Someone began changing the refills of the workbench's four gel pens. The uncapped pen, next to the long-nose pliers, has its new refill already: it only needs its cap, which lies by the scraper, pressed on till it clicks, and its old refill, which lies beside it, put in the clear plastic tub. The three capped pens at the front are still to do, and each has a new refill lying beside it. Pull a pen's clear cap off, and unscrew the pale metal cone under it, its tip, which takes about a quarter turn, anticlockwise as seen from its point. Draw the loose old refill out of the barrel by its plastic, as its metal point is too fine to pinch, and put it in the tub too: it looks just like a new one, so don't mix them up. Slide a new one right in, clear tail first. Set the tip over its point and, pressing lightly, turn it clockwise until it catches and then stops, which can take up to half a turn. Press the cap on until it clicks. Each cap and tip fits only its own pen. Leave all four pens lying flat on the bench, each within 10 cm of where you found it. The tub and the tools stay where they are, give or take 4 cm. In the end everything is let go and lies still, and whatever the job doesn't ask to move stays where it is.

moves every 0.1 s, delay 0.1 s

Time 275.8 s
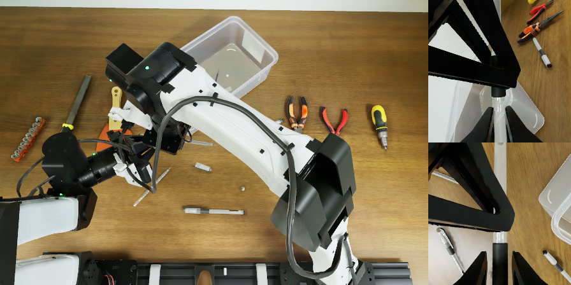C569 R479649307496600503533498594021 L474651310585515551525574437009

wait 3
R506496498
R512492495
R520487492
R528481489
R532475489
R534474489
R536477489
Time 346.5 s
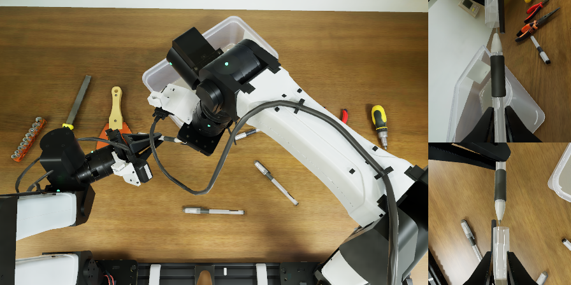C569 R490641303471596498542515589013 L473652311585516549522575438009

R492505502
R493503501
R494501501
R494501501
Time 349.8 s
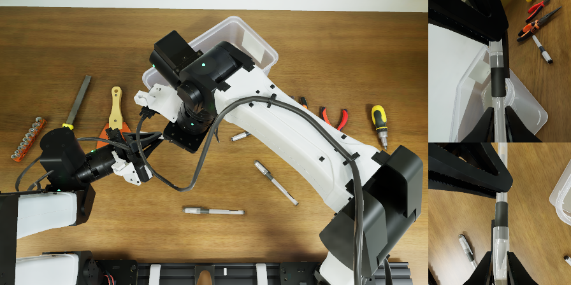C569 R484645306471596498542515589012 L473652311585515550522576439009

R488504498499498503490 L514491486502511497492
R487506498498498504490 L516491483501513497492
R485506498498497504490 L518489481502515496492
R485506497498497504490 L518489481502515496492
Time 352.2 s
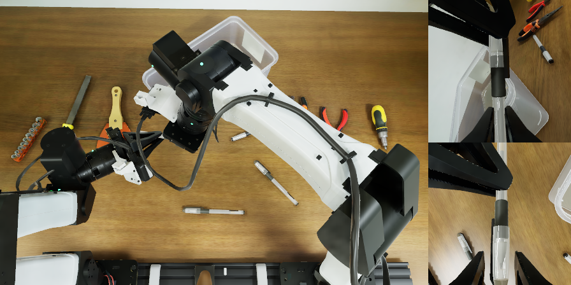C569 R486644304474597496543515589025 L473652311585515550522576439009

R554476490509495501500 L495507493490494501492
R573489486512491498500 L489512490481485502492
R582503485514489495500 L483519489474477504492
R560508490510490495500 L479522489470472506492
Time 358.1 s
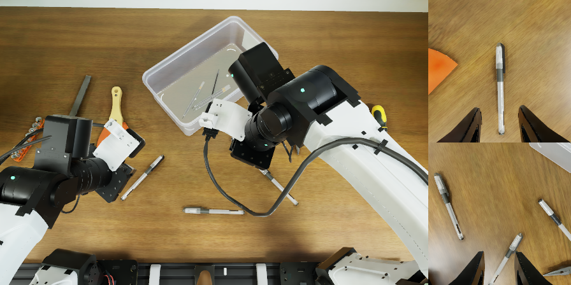C569 R513640299476597509534500594025 L456657295530588536577500436030

done
